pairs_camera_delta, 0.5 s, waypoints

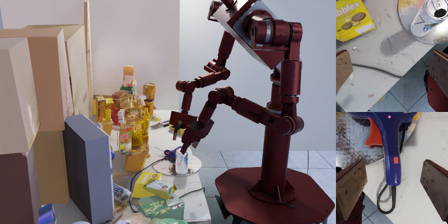R 60 146 2109, -20 98 7, -81 -20 55, 51. L 91 156 1711, -33 76 56, 64 -26 72, 74. Camera 934, 0 -94 -34

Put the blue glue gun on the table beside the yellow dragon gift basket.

R: position x=-6 y=+39 z=+4 rotation rx=+0.2 ry=-3.9 rz=-1.4 grip=-1 | L: position x=+0 y=-1 z=+0 rotation rx=-0.1 ry=-0.1 rz=-0.1 grip=-1
